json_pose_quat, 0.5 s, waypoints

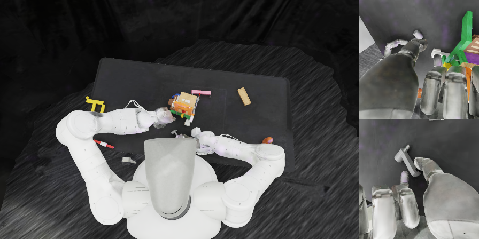R 329 -7 20, 70 44 -56, 53 -85 0, 25, tips -44 -79 198, -42 -110 197, -24 -78 98, -3 -82 92, 18 -87 80. L 391 55 106, 14 -3 -99, 60 -79 11, 27, tips -45 75 197, -44 109 196, -25 75 101, -5 78 96, 15 80 86. Camera 42 -27 1288, 30 1 -96, 2 -100 -1
{"right": {"position": [0.329, -0.007, 0.020], "rotation": [0.131, -0.848, -0.242, -0.452], "gripper": 0.025, "thumb": [-0.044, -0.079, 0.198], "index": [-0.042, -0.110, 0.197], "middle": [-0.024, -0.078, 0.098], "ring": [-0.003, -0.082, 0.092], "little": [0.018, -0.087, 0.080]}, "left": {"position": [0.391, 0.055, 0.106], "rotation": [0.037, 0.944, 0.322, 0.063], "gripper": 0.027, "thumb": [-0.045, 0.075, 0.197], "index": [-0.044, 0.109, 0.196], "middle": [-0.025, 0.075, 0.101], "ring": [-0.005, 0.078, 0.096], "little": [0.015, 0.080, 0.086]}}

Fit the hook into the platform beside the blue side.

{"right": {"position": [0.331, -0.004, 0.013], "rotation": [0.131, -0.849, -0.242, -0.452], "gripper": 0.013, "thumb": [-0.042, -0.083, 0.196], "index": [-0.041, -0.106, 0.196]}, "left": {"position": [0.392, 0.055, 0.106], "rotation": [0.037, 0.944, 0.321, 0.063], "gripper": 0.030, "thumb": [-0.044, 0.075, 0.196], "index": [-0.044, 0.108, 0.196], "little": [0.015, 0.081, 0.086]}}
